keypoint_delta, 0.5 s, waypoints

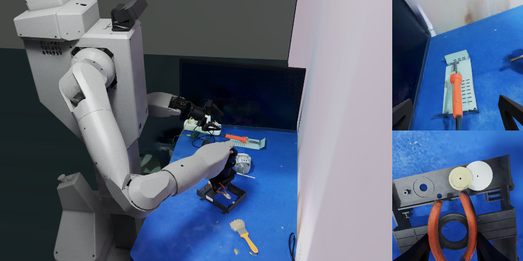R 96 1090 1175, -11 98 14, 80 1 60, 47. L 116 1000 1538, 93 36 -9, -22 32 -92, 89. Camera 1137, 0 56 83, 100 0 0

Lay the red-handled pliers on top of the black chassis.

R501498501533500526463499473 L500500500500500500500500500
